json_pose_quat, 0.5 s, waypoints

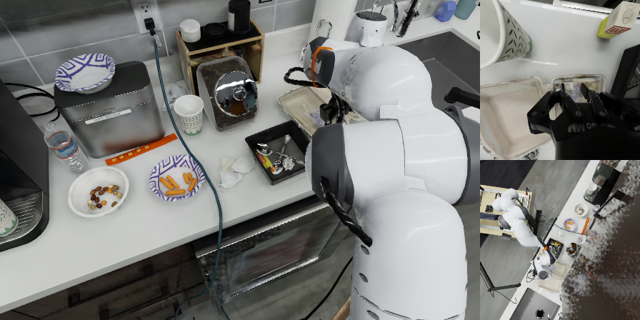R 443 -572 42, -2 1 -100, 27 96 1, 45. Camera 166 107 758, 42 -41 -81, -69 -72 0
{"arm": {"position": [0.443, -0.572, 0.042], "rotation": [0.012, -0.135, -0.991, -0.006], "gripper": 0.045}}

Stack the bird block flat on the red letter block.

{"arm": {"position": [0.448, -0.580, 0.022], "rotation": [0.003, -0.129, -0.992, 0.001]}}
